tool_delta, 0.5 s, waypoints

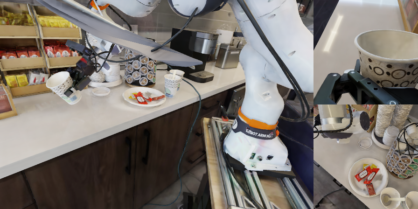R -342 294 597, -54 58 -60, -75 -1 66, 78. Camera 397, 4 47 88, 100 -9 0

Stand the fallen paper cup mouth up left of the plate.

R490425503475535513501
